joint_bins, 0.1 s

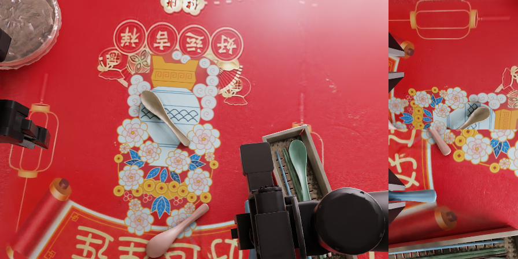R joints -63 -46 107 -133 -135 5 -78, 195 -86 85, 0 0 -100, 18 -98 0, 16. L joints -52 80 -65 -108 143 59 48, 319 302 162, 0 -25 -97, 0 -97 25, 21. Camera 151 17 851, 29 2 -96, 7 -100 0

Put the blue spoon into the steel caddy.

128 128 128 128 128 128 128 0 128 128 128 128 128 128 128 53
